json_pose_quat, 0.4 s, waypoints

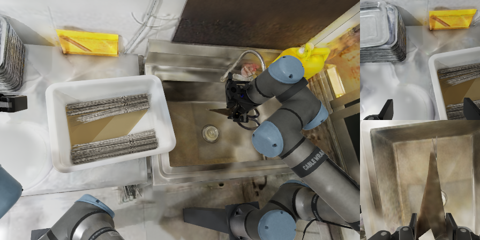R 416 -241 234, 0 0 -100, 100 -10 0, 39. L 375 424 416, 47 0 -88, -1 -100 -1, 88. Camera 146 196 955, 30 -30 -91, -10 -95 28
{"right": {"position": [0.416, -0.241, 0.234], "rotation": [0.000, 0.741, 0.672, -0.001], "gripper": 0.039}, "left": {"position": [0.375, 0.424, 0.416], "rotation": [0.004, -0.970, 0.007, -0.242], "gripper": 0.088}}

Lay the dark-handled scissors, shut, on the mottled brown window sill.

{"right": {"position": [0.301, -0.422, 0.192], "rotation": [0.001, 0.824, 0.566, 0.000], "gripper": 0.000}}
